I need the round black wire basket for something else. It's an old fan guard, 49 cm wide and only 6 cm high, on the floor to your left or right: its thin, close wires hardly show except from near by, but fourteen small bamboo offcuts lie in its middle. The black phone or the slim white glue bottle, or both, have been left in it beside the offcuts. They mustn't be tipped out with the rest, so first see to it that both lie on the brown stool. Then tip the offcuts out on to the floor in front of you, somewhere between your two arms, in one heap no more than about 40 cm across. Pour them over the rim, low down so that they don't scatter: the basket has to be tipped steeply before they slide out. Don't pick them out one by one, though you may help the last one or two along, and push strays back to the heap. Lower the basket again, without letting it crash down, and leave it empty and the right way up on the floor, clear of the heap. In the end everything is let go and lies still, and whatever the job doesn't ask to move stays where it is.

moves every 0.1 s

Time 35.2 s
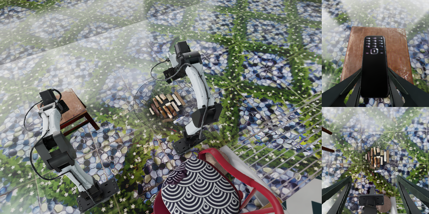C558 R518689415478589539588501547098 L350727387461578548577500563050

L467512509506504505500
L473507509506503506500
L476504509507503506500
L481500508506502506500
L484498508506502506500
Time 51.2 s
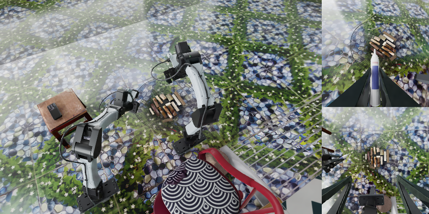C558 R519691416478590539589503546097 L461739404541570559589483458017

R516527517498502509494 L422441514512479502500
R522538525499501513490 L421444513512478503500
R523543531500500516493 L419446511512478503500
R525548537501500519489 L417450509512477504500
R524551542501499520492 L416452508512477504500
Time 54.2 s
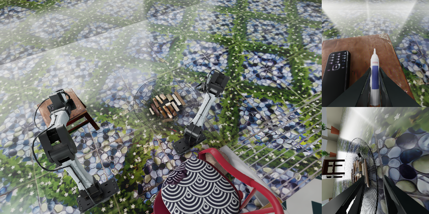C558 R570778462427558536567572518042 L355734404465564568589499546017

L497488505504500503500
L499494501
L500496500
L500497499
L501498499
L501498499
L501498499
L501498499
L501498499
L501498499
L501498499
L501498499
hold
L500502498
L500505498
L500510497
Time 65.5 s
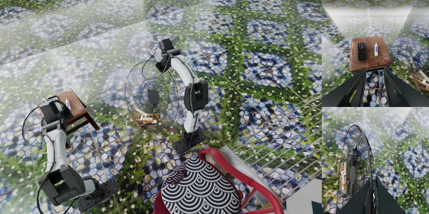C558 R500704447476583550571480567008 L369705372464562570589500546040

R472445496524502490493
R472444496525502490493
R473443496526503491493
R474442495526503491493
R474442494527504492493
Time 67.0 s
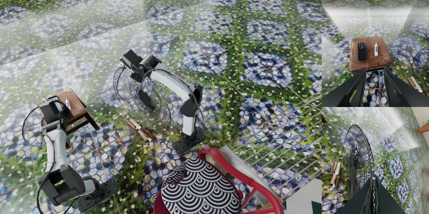C558 R473682419488572568553447566008 L369705372464562570589500546040

R495474527520507499493
R495474527519506499493
R494474527519506500493
R495475526518506500493
R496476524517506501493
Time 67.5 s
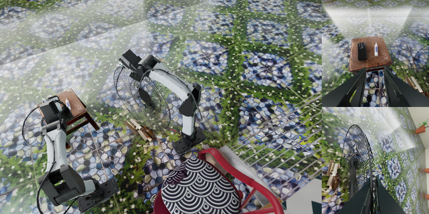C558 R472681421490571570552444564008 L369705372464562570589500546040

R498477520516506502493
R500479517514506502493
R501482513511505502493
R502486510508505502493
R503490507506504501493
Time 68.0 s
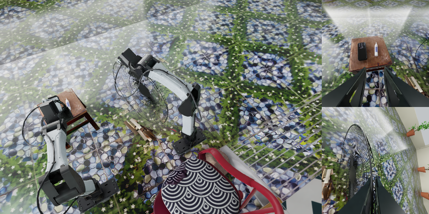C558 R471676425491562578554437556008 L369705372464562570589500546040

R502494504504503501493
R501498502
hold
R500502499
R500502499
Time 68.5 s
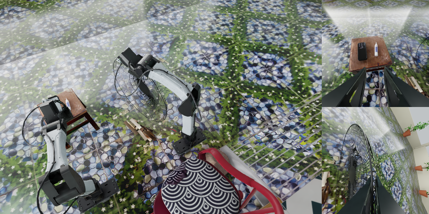C558 R471675426493559580556436553008 L369705372464562570589500546040

R500503499
R501502499
R501502499
R501502499
R501502499
R501502499
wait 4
R504500503499500501493
R508501506498501502493
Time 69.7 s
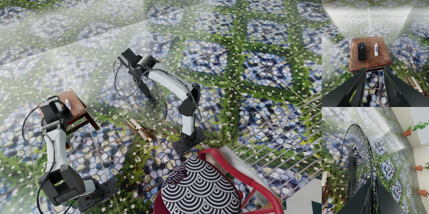C558 R471676426493560580555436553008 L369705372464562570589500546040

R519504515496502503493
R529505523495503505493
R543507531494504507493
R549507535493503509493
R551509535493502511493
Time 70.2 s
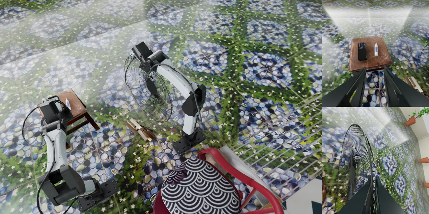C558 R489681438500566575565443550008 L369705372464562570589500546040

R547510535493501512493
R543514532493500513493
R540515531493498515493
R540517529493498516493
R540516527494498517493
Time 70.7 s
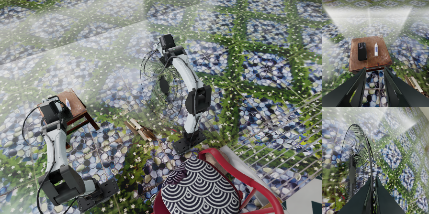C558 R516690451503574567578456545008 L369705372464562570589500546040

R539518526495498517493
R538522526495498518493
R538528525494498518493
R537534525493498519493
R537538522493498520493
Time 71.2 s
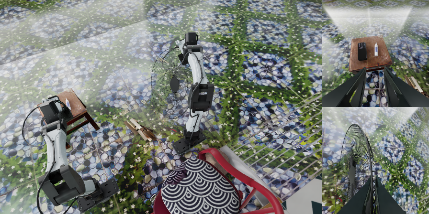C558 R543698460502578563588469536008 L369705372464562570589500546040

R537540518494498521493
R536541514495499522493
R538542513495500521493
R540545511496501521493
R542546509497502520493
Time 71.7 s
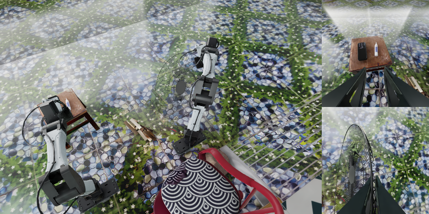C558 R563711462494582557595488527008 L369705372464562570589500546040

R543547504498503520493
R544547502499503520493
R544547498500504520493
R545546495501505519493
R542547490502505519493
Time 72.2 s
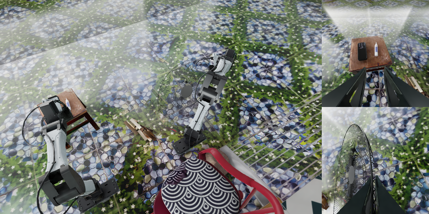C558 R588730458486583553599510511008 L369705372464562570589500546040

R540548486502506520493
R537552482503506521493
R535553480503506521493
R531555477504506522493
R528555476505507521493
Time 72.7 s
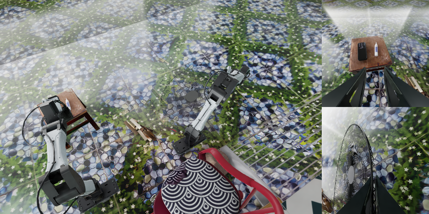C558 R607750448478581555595530494008 L369705372464562570589500546040

R524551475506507521493
R522547474506508521493
R519544475507509520493
R515543474508511520493
R507543477509511521493
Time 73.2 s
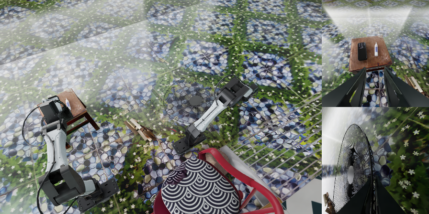C558 R619768435474576560586546479008 L369705372464562570589500546040

R501543480509510522493
R497540489509507521493
R494537495508504520493
R491533499507502518493
R490529501506500517493
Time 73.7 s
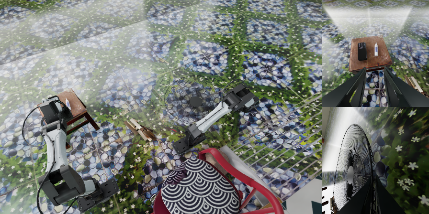C558 R622781431469567568576560475008 L369705372464562570589500546040

R489525500505500516493
R487523498504500516493
R485519497502499515493
R484516495502499514493
R483513495501499513493
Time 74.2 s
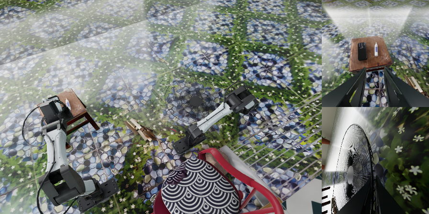C558 R623785432466563570574564477008 L369705372464562570589500546040

R483511494501500512493
R483511494501500512493
R483511494501500512493
R483511494501500512493
R483509494500499512493
R484505496500499510493
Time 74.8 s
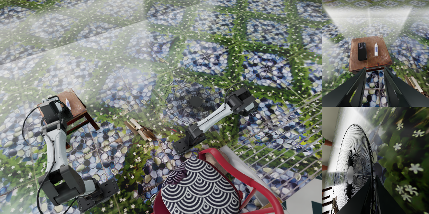C558 R623788431465561571571567477008 L369705372464562570589500546040

R486500497500499508493
R486497497499499507493
R486497497499499507493
R487498497499499506493
R489498498499499505493
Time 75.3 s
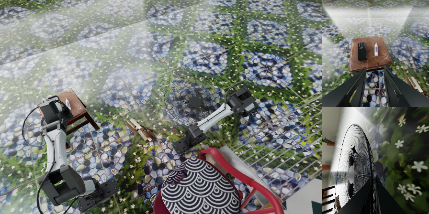C558 R622788431463560571569569478008 L369705372464562570589500546040

R491499499499499504493
R493499499500500504493
R495499500500501503493
R497498500500501503493
R499497501
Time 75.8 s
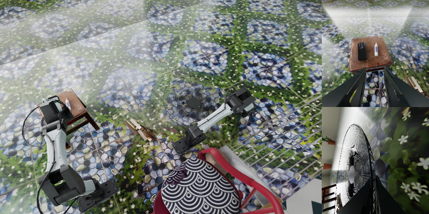C558 R620789430461560570568570478008 L369705372464562570589500546040

R501496502
R501496502
R501496502
R501496502
R501497502
R501497502
R501497502
R501497502
R501497502501501501534
R502497502501501501534
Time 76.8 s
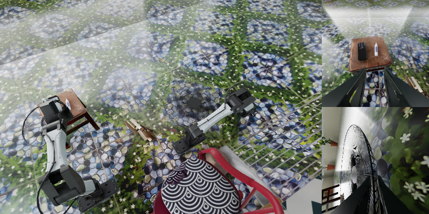C558 R619788430459559570565572477017 L369705372464562570589500546040

R504499501501500497524
R509503501501498492500
R509504501501498491500
R509504501501498491500
R511500500501498492500
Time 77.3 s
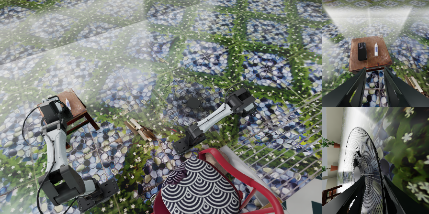C558 R618787431458557571562575477040 L369705372464562570589500546040

R513497498500498493500
R520488496499498495500
R526481492498499497500
R524468487497499498500
R518461481496500501500
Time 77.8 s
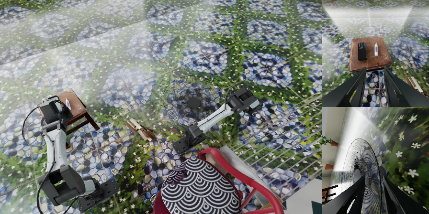C558 R627779433461557573569570481041 L369705372464562570589500546040

R507455478495500503500
R502445480496500502500
R501445485497499500500
R502450487497499499500
R501467488497499499500
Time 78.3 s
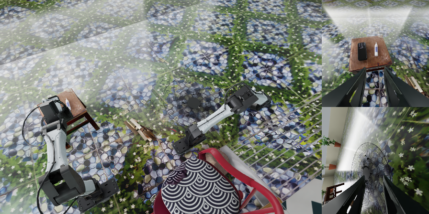C558 R630761429460557572567572481041 L369705372464562570589500546040

R499480487496500500500
R498490488496500501500
R500494490496500500500
R502495492497500498500
R503496492497500497500
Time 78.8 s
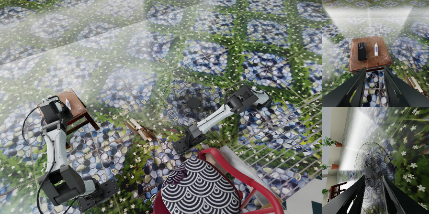C558 R628757428458556571565574480041 L369705372464562570589500546040

R504496493498500497500
R504496493498500497500
R504496493498500497500
R503497495498500498500
R501499497
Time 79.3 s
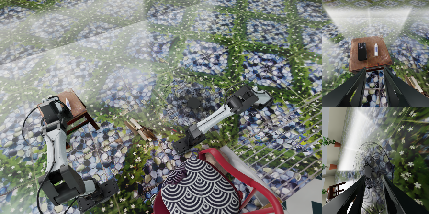C558 R629756426460558571566572479041 L369705372464562570589500546040

hold
hold
hold
hold
hold
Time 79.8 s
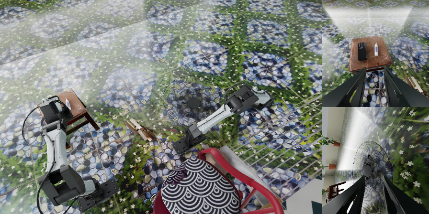C558 R629756425460559570567571478041 L369705372464562570589500546040

hold
hold
hold
hold
hold
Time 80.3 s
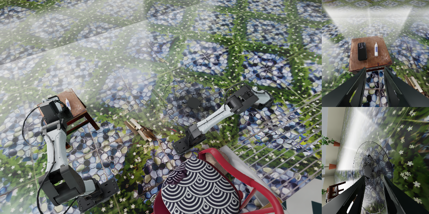C558 R629756426460559570567571478041 L369705372464562570589500546040

hold
hold
hold
hold
hold
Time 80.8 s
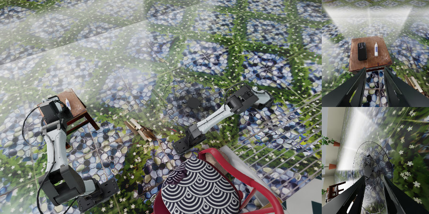C558 R629756426460559570567571478041 L369705372464562570589500546040

done
